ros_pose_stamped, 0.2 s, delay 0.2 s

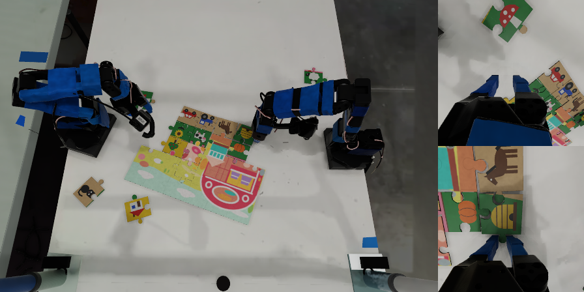R 29 -107 16, 0 1 -100, 96 -27 0, 10. L 46 180 57, 7 -19 -98, 55 -81 20, 17. Camera -262 -18 636, 37 2 -93, 8 -100 1
right_pose: {position: {x: 0.0286, y: -0.1069, z: 0.0159}, orientation: {x: -0.798, y: -0.603, z: -0.004, w: 0.002}}
right_gripper: {position: 0.0098}
left_pose: {position: {x: 0.0461, y: 0.1803, z: 0.0571}, orientation: {x: 0.952, y: 0.287, z: 0.004, w: 0.103}}
left_gripper: {position: 0.0174}

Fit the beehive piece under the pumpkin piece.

right_pose: {position: {x: 0.0281, y: -0.1066, z: 0.0153}, orientation: {x: -0.799, y: -0.601, z: -0.006, w: 0.004}}
right_gripper: {position: 0.0234}
left_pose: {position: {x: 0.0463, y: 0.1802, z: 0.0571}, orientation: {x: 0.952, y: 0.287, z: 0.004, w: 0.104}}
left_gripper: {position: 0.0173}
